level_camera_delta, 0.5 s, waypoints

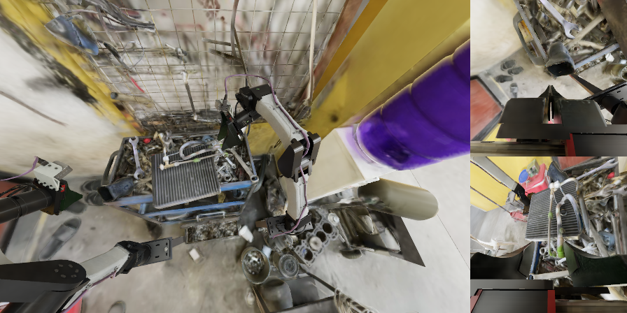R -12 513 301, -82 34 -45, -28 45 85, 66. L -498 561 90, 17 81 55, 94 4 -35, 0. Camera 731, 8 90 42, 100 -8 0

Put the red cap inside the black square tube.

R502499497498500499501 L529509499503502492500
